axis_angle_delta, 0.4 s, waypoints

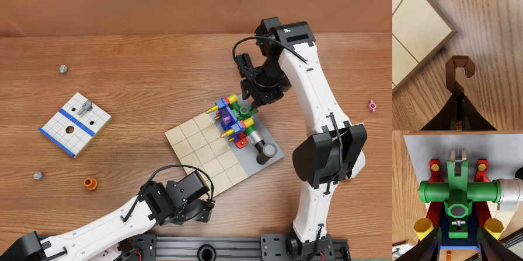R 377 -118 183, -13 23 -96, -88 -48 0, 38. L 122 77 67, 15 -13 -98, -96 24 -18, 7. Camera 25 33 888, 36 0 -93, 0 -100 0

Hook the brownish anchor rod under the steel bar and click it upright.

right position: 0.0 0.0 0.0; gripper: 3.9
left position: 4.7 -0.1 4.8; rotation: -0.46 -0.19 0.87 30.1; gripper: 0.0
